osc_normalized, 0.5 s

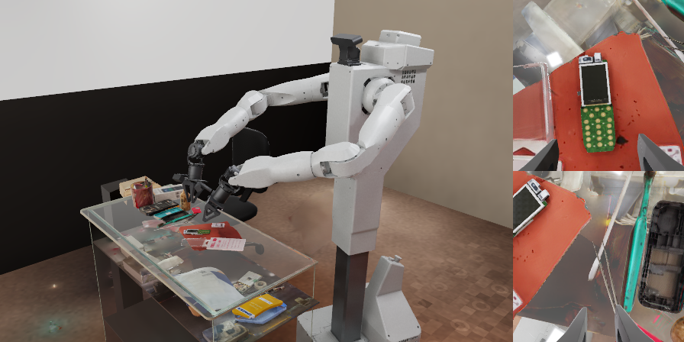R 790 -63 89, 26 25 -93, 49 -87 -10, 19. L 766 86 77, 53 -21 -82, -43 -90 -4, 56. Base. Camera 1179 1668 860, -35 -87 -34, -93 37 0

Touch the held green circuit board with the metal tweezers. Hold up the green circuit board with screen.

[0.044, 0.046, -0.138, 0.000, 0.004, 0.042, 0.56, 0.053, -0.015, -0.095, 0.014, -0.025, -0.016, -0.28, 0.000, 0.000, 0.000]
